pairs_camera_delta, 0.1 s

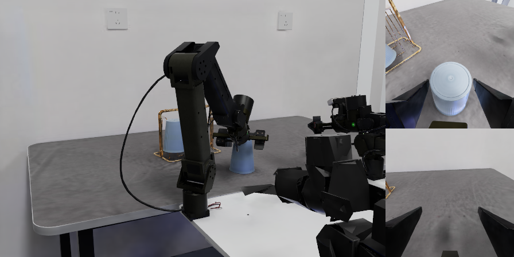R 467 -12 1405, -37 2 93, 93 -5 37, 94. L 165 56 1276, 23 36 90, 96 7 -27, 78. Camera 449, 0 -97 -24

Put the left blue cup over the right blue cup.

L: position x=-1 y=-3 z=+0 rotation rx=+0.1 ry=-0.5 rz=-0.3 grip=+1
